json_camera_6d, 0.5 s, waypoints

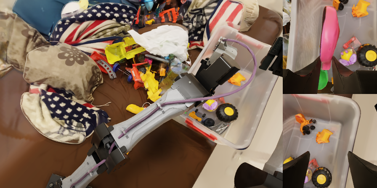R 441 -102 598, 31 -45 84, 93 34 -16, 68. L 235 -56 655, 45 -38 81, 84 49 -24, 19. Camera 770, -1 -40 -92
{"right": {"position": [0.441, -0.102, 0.598], "rotation": [0.217, -0.825, -0.522, 0.927, 0.342, -0.155], "gripper": 0.068}, "left": {"position": [0.235, -0.056, 0.655], "rotation": [0.302, -0.785, -0.540, 0.841, 0.486, -0.236], "gripper": 0.019}}

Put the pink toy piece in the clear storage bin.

{"right": {"position": [0.441, -0.101, 0.600], "rotation": [0.218, -0.826, -0.520, 0.926, 0.343, -0.156], "gripper": 0.068}, "left": {"position": [0.274, -0.035, 0.752], "rotation": [0.425, -0.729, -0.537, 0.776, 0.599, -0.197], "gripper": 0.000}}
